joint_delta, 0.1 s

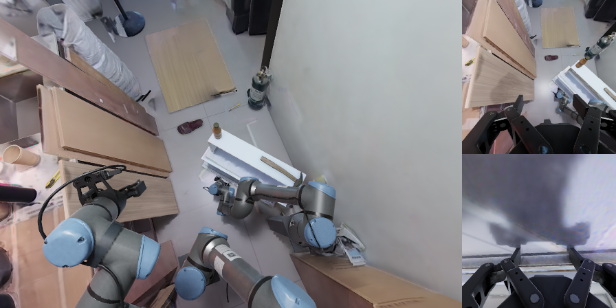R joints -33 -224 -27 -28 66 -69, 472 9 8, 26 -35 -90, 80 59 0, 87. L joints -45 -54 -110 -84 71 41, 376 335 1185, 48 2 -88, 0 -100 -2, 87. Camera 188 39 1847, 26 -9 -96, -33 -94 0

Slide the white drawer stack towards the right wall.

R493498505496500502499
